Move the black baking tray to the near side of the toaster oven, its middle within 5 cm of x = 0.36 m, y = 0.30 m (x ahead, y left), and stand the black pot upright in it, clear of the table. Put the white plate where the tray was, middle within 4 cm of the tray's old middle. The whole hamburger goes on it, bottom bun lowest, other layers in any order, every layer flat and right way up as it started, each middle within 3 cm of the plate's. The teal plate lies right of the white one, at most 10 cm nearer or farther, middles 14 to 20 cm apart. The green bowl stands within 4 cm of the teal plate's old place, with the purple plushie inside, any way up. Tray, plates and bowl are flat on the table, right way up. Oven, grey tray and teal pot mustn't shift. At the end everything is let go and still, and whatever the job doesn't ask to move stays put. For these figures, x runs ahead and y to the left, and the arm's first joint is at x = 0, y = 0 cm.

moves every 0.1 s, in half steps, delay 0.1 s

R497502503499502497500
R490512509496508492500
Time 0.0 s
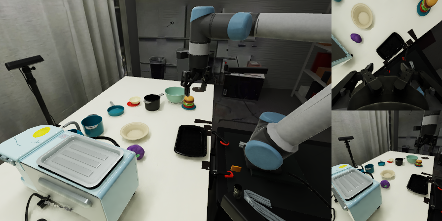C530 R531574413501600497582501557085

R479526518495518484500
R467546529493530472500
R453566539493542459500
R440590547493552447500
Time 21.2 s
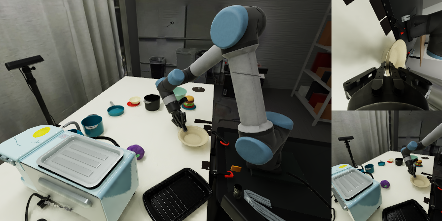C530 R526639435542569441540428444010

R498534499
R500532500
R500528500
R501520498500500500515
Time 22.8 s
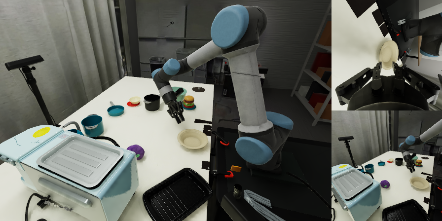C530 R521625441543569441540427444036

R497342508501500503532
R498324506501500503521
R498358506502500501531
R499350504502500501531
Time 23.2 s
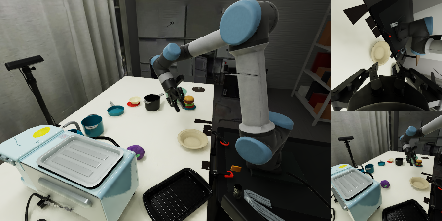C530 R520607442543569441540427444060

R501342504502500501520
R501374503502500501515
R499406502
R499442502
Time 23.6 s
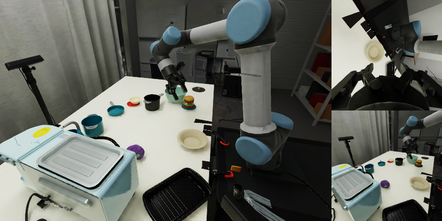C530 R520590442543569441540427444085

R499468502
R499480502
R499488502
R499490502
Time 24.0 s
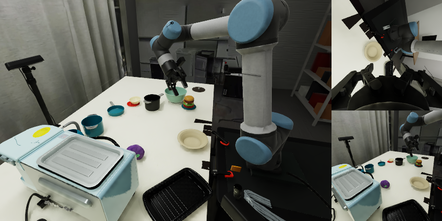C530 R520585442543569441540427444085

R499494502
hold
hold
hold
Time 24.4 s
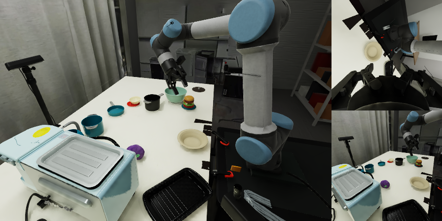C530 R520584442542569442541428444085

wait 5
R501506503
R500512506501498503500
R499524516503496505500
R497538528506494508500
R495554540509490511500
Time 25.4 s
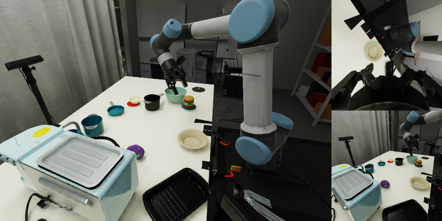C530 R520585443542570443542429443085

R493570552514486515500
R491584564517482518500
R490596575520480522500
R490604585521476524500
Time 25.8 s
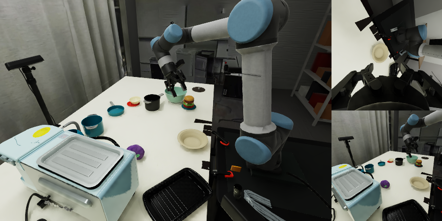C530 R519594450540577450550436442085

R491612594525474525500
R491616602527470526500
R493618609532468525500
R495618614534466524500
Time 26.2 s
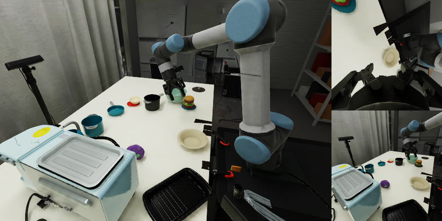C530 R517607462536586464564449442085

R498616618538466524500
R501610621541464522500
R504604620542464520500
R508596619545464517500
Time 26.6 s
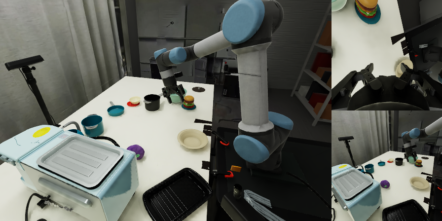C530 R517620476530594484576466445085

R513586616545464515500
R519576612546464513500
R526564606547466510500
R532552599548466508500
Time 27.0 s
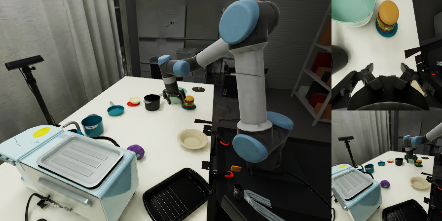C530 R518630490524597507586482452085

R537542591549470504500
R542530582548472501500
R545520572549474500500
R550510563547476497500
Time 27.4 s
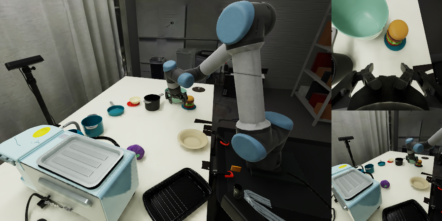C530 R522635502520594529592493461085

R554500554546478496500
R557494544544482494500
R557488536541484493500
R558484528539486492500
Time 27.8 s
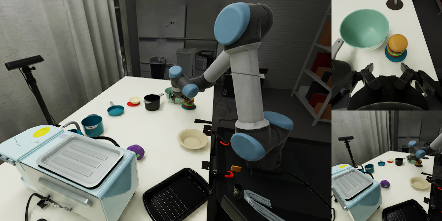C530 R527634508517587547595498468085

R556480521534488493500
R552478513532490492500
R550478508528492493500
R545480505525494494500
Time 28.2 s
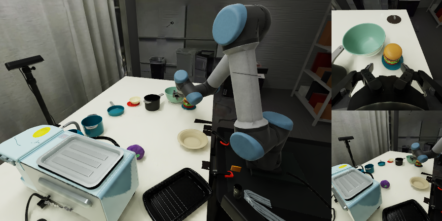C530 R534631511517577562596500473085

R540484501521496494500
R532488500516498495500
R524492498510498495500
R516496497506500496500
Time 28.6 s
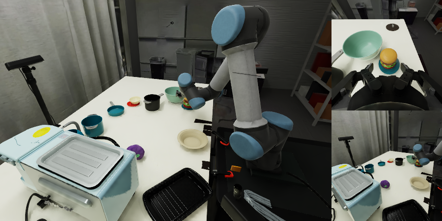C530 R538629511517571568597501475085

R511500498
R507502498
R504504499
R503504499
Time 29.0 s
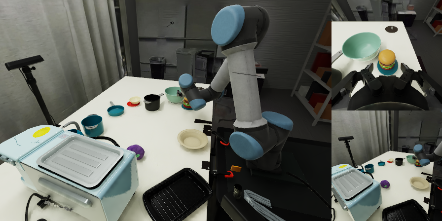C530 R539628511518569570597500475085

R503504499
R503504499
R503504499
hold
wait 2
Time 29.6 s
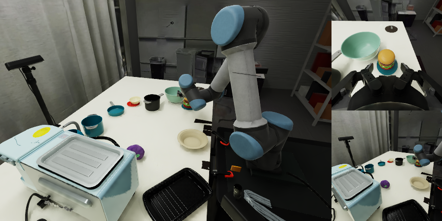C530 R540629511518570569597499475085

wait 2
R501510504
R501522509
R500528513
R501534515
R500538519
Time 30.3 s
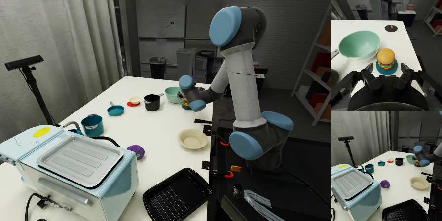C530 R540631512519570569597499475085

R500536519
R502536520
R501538522
R500536519
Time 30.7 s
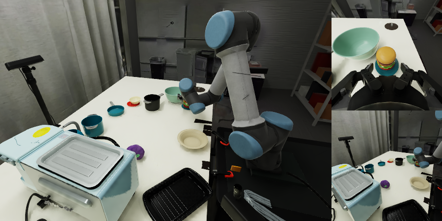C530 R541636513519570569597499475085

R501536522
R501536523
R501532523
R502530526
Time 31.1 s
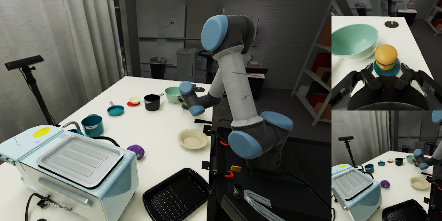C530 R541640516519570569597499475085

R502526530
R504524533
R505524535
R506522538
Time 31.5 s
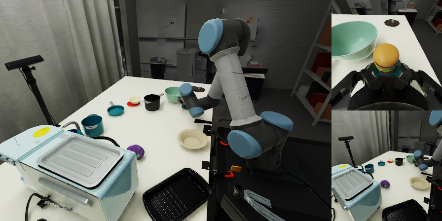C530 R542644518519570569597499475085

R506522538
R504516531
R501510523
R499504515
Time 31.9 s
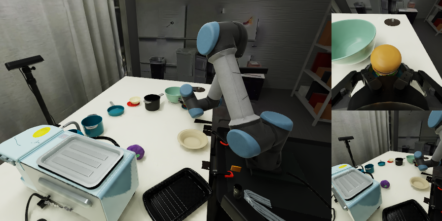C530 R543647523519570569597499475085

R497500509
R498500506501500503460
R496500505501500503460
R497500503502500501460
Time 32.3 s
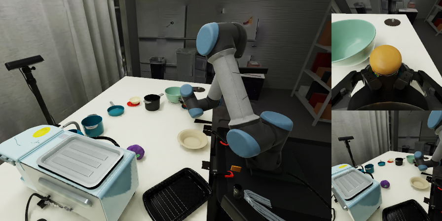C530 R543647523518570569597500475085

hold
R500502500498500499460
R501504498498500499460
R501504498498498499460
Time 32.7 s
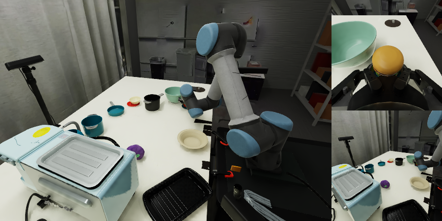C530 R543647524518569570597500475075

R501504496
R501504496
R501504496
R501504496
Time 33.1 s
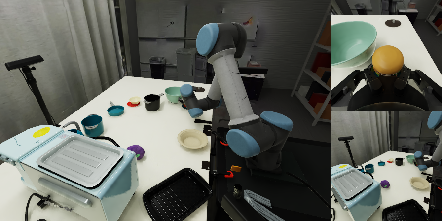C530 R543647524518569570597500475075

R500488494
R500474494
R499450483
R499426472
R496406454
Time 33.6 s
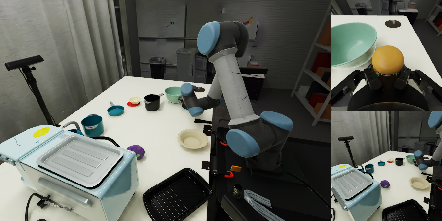C530 R543643524518570570597500476075

R495390441
R496410448
R496436461
R498462474
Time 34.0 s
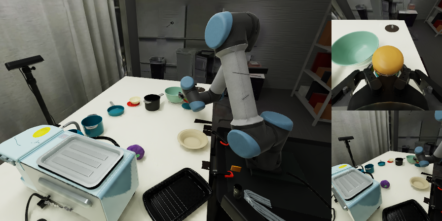C530 R542632518518570570597500476075

R499480485
R499488489
R501492492
R500494494
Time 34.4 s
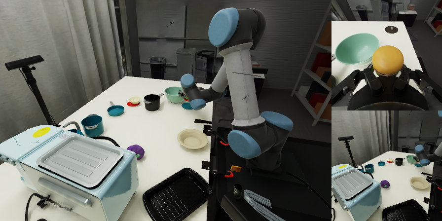C530 R542630517518570570597500476075

R501496496
hold
hold
hold
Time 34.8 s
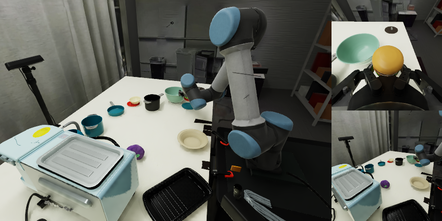C530 R542629516518570570597500476075

hold
R490504486
R466506444497496501490
R435512379497490501490
R410516303496482501490
R400518232496474501490
R422514273497478501490
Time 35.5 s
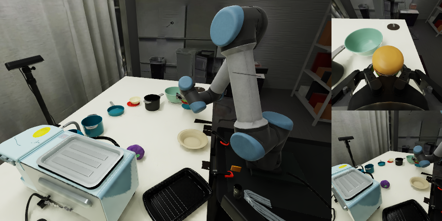C530 R535631504515570569598500479075

R436514238497474501490
R463514215500470500490
R478512271500476500490
R502512251501474498490
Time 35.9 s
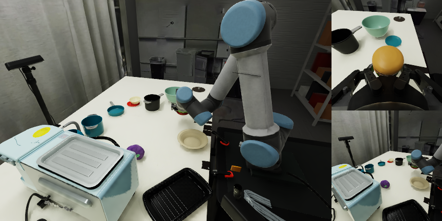C530 R526633467506571570600500492075

R526510255503472499490
R545510260504470499490
R557508287504472499490
R552506338504478501490
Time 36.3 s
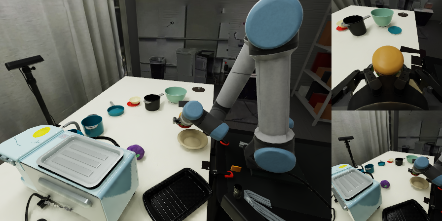C530 R528634442499571571600500502075

R540502395502484501490
R527502439502490501490
R515500469
R507500485
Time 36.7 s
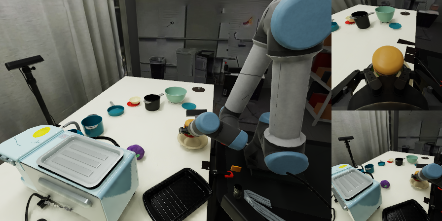C530 R533634426493570571600500510075

R502500494
hold
hold
hold
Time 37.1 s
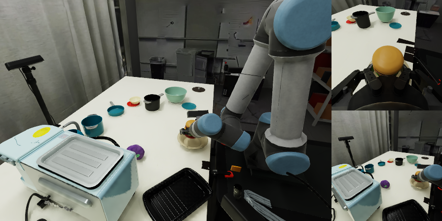C530 R534634425492569572599500510075

hold
R500512500
R500522500
R500534500
R502540501
R502544501
R502546501
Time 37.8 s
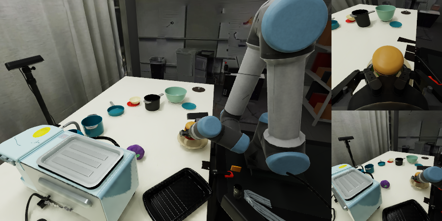C530 R533637425492569572599500510075

R502546501
R502548501
R502536501498502499514
R502526501498502499510
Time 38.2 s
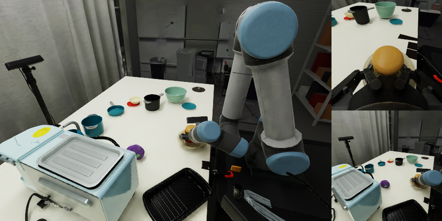C530 R534643425492569572599500510075

R500516500498500499510
R500508500500500500510
R499506502500500500510
hold
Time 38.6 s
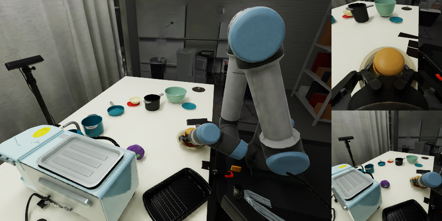C530 R534645425493569572599500510085

hold
hold
hold
hold
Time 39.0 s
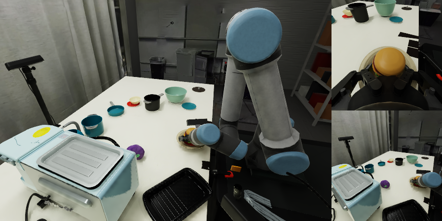C530 R534645425493569572600500510085

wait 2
R500488481
R501476465
R503454446
R505434434
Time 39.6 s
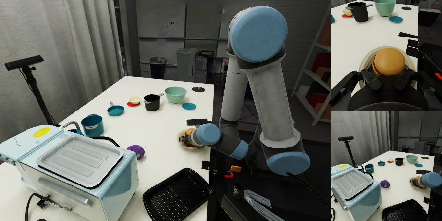C530 R534645424493570571600500510085

R507402430
R507378429
R506358456502500501460
R506344483502500501460
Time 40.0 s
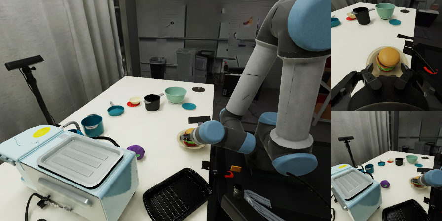C530 R535633415493570571600499510085

R505376497502500501460
R503412503
R503448503499500502460
R501472503499500502460
